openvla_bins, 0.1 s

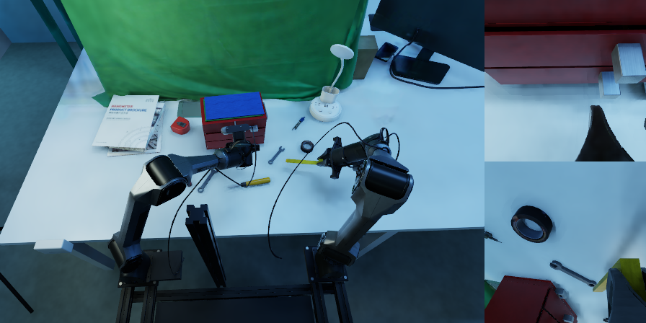R 286 1 984, -44 19 88, -16 94 -29, 14. L -18 -54 1028, -10 -16 98, 99 -11 8, 36. Camera 914, 0 -54 -84

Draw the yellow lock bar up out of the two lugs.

136 135 132 120 125 145 0 128 128 128 128 128 128 91
